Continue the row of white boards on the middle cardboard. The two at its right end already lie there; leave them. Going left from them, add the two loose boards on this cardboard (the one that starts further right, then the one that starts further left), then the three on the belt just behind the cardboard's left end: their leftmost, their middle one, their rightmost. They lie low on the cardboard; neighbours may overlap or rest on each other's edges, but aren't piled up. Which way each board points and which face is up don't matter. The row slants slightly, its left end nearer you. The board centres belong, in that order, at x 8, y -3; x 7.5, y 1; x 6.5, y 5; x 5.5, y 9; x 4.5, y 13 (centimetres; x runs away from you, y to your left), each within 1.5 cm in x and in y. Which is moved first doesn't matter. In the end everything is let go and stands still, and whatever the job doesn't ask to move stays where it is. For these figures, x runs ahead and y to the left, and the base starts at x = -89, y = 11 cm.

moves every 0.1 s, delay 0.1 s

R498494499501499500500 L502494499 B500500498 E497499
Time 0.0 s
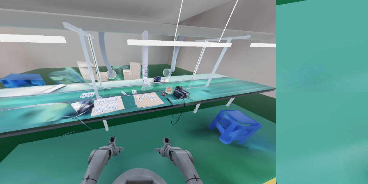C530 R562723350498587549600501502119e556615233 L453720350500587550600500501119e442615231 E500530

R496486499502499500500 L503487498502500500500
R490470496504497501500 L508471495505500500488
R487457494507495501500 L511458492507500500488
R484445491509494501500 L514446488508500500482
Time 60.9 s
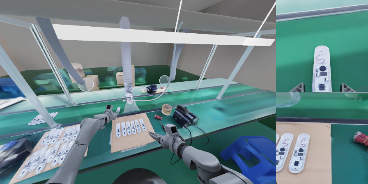C529 R536635339475556579595500531119e565598192 L442650398501559581600500499045e420605250 E500530

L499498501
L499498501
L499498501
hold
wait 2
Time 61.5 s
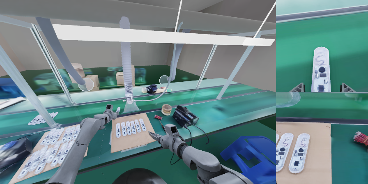C529 R536635339475556579595500531119e565598192 L442649399501558581600500499045e420604251 E500530

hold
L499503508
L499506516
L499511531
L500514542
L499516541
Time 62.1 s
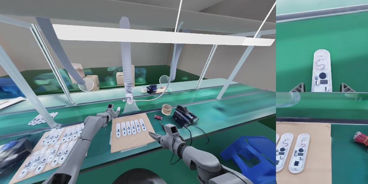C529 R536635339475556579595500531119e565598192 L442654409500559581600501499045e421603258 E500530

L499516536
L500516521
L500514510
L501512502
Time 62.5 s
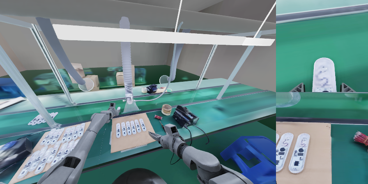C529 R536635339475556579595500531119e565598192 L441660418500558581600501500045e422600267 E500530

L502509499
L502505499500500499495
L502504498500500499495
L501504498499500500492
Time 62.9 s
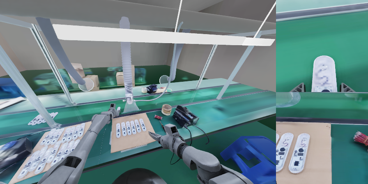C529 R536635339475556579595500531119e565598192 L442661419500558582600500500041e423600268 E500530

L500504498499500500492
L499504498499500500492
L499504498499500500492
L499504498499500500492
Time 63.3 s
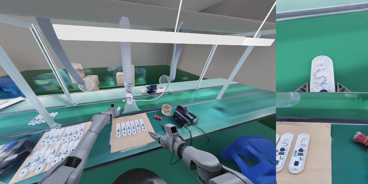C529 R536635339475556579595500531119e565598192 L442661419501558582600500499032e423600267 E500530

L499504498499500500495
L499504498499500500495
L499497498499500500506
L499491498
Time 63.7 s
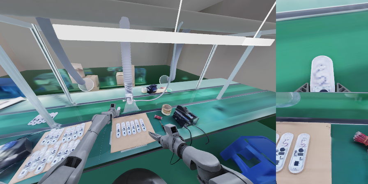C529 R536635339475556579595500531119e565598192 L442661418501558581600500499032e423600268 E500530

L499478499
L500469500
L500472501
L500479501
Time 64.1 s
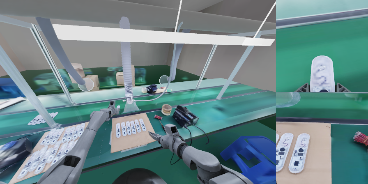C529 R536635339475556579595500531119e565598192 L442652418500559581600500499032e422600268 E500530

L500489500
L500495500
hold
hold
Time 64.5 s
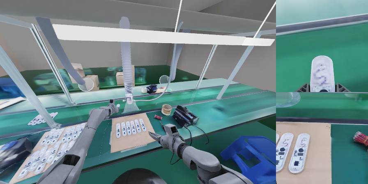C529 R536635339475556579595500531119e565598192 L442649418501559581600500499032e422600267 E500530

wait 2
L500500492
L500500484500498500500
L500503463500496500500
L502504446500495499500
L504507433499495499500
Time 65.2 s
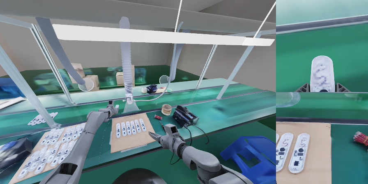C529 R536635339475556579595500531119e565598192 L441647406496557582600500505032e424604256 E500530

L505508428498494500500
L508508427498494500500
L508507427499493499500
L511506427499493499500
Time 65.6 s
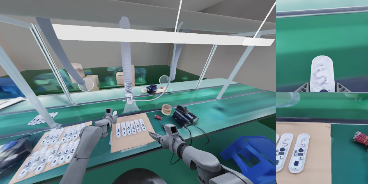C529 R536635339475556579595500531119e565598192 L443648379489558581599500513032e429608232 E500530

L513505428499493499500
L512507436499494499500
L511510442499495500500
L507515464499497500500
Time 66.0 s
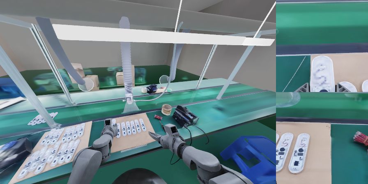C529 R536635339475556579595500531119e565598192 L448649355482558579598500521032e435606211 E500530

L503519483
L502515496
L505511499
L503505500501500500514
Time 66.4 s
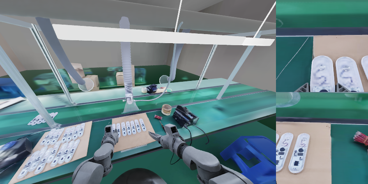C529 R536635339475556579595500531119e565598192 L448655351481559579597500523032e436604205 E500530

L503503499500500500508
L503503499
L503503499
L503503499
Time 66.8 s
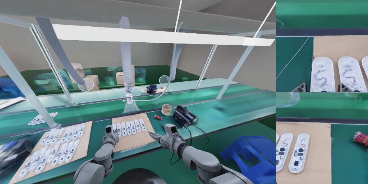C529 R536635339475556579595500531119e565598192 L448655351481558579597500524040e436604205 E500530

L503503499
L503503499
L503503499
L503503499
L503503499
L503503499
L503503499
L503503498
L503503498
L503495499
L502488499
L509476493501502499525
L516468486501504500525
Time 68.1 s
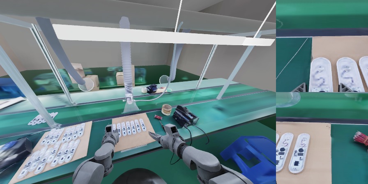C529 R536635339475556579595500531119e565598192 L450650350482558579597500522049e436604203 E500530

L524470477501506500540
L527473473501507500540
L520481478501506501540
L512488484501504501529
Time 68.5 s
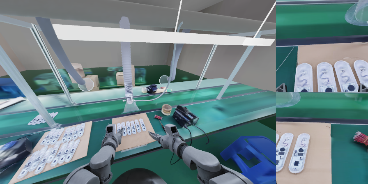C529 R536635339475556579595500531119e565598192 L461639341490557582599500513109e434601198 E500530

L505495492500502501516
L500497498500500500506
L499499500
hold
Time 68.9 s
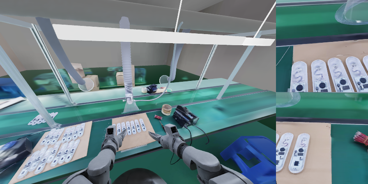C529 R536635339475556579595500531119e565598192 L462638339490557581599500512118e433599196 E500530

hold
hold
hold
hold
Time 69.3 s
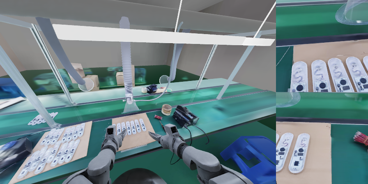C529 R536635339475556579595500531119e565598192 L462638339490557581599500512118e433599196 E500530

hold
hold
hold
hold
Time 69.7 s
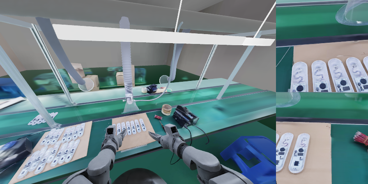C529 R536635339475556579595500531119e565598192 L461638340490557582599500512118e433599196 E500530

hold
hold
hold
hold
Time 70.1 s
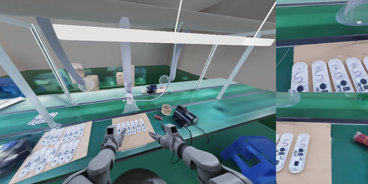C529 R536635339475556579595500531119e565598192 L461638340490557582599500512118e433599196 E500530

done
